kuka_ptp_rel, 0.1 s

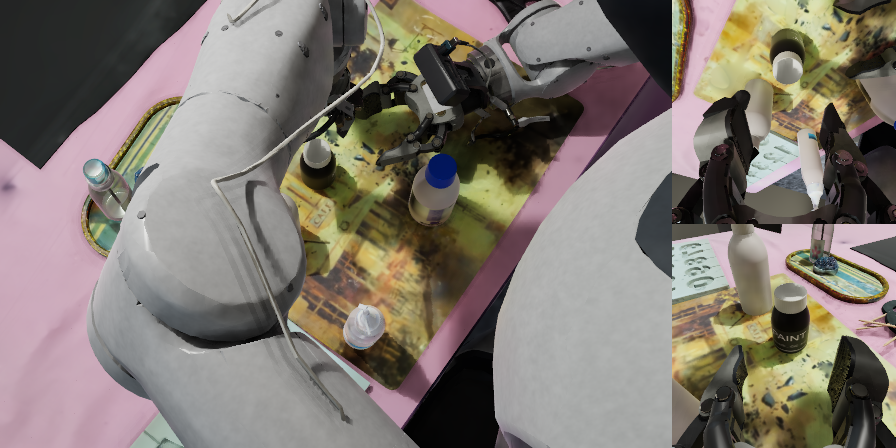R joints -73 -37 33 -78 -64 -23 -40, 356 -153 65, 50 86 -12, 86 -51 0, 70. L joints -13 -102 30 -63 -27 14 -62, 391 -93 148, 0 0 -100, -79 -61 0, 52. Camera 146 215 988, 18 -26 -95, -82 -57 0

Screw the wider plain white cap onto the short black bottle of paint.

R: PTP_REL {A1 -0.22, A2 0.41, A3 0.06, A4 -0.36, A5 0.10, A6 0.09, A7 -0.10}
R: GRIP(71.0)
L: PTP_REL {A1 -0.17, A2 0.16, A3 -0.10, A4 -0.24, A5 -0.07, A6 0.04, A7 -0.06}
L: GRIP(53.1)
